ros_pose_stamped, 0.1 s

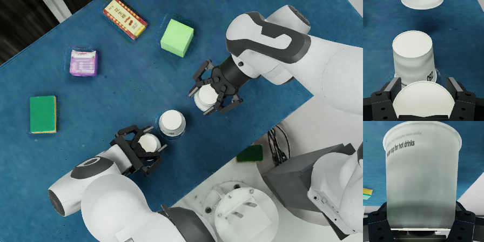R 362 -37 142, -7 80 -60, -99 -10 -2, 50. L 350 112 73, 7 -80 -59, -100 -7 -1, 50. Camera 208 124 1482, 10 -7 -99, -54 -84 0
right_pose: {position: {x: 0.3624, y: -0.0370, z: 0.1415}, orientation: {x: -0.666, y: 0.598, z: 0.326, w: 0.306}}
right_gripper: {position: 0.0502}
left_pose: {position: {x: 0.3504, y: 0.1124, z: 0.0727}, orientation: {x: 0.651, y: -0.610, z: 0.335, w: 0.303}}
left_gripper: {position: 0.0499}

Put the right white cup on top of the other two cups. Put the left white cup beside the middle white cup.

right_pose: {position: {x: 0.3571, y: -0.0118, z: 0.1595}, orientation: {x: -0.654, y: 0.599, z: 0.341, w: 0.313}}
right_gripper: {position: 0.0500}
left_pose: {position: {x: 0.3650, y: 0.0997, z: 0.0692}, orientation: {x: 0.652, y: -0.601, z: 0.339, w: 0.313}}
left_gripper: {position: 0.0500}
